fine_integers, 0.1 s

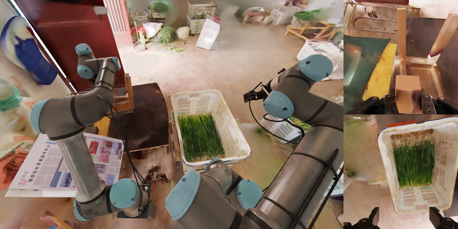R 373 -335 1097, 47 0 -88, -1 100 -1, 88. L 719 606 924, 23 9 -97, 31 -95 -2, 39. Camera -128 60 1582, 64 2 -77, 2 -100 -1
37342,-33481,109672,-87,26481,-58,8758,71920,60575,92429,-30274,-4740,-3690,3949

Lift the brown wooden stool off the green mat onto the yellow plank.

37343,-33482,109672,-88,26481,-58,8760,72266,58177,92018,-30762,-2433,-3915,4
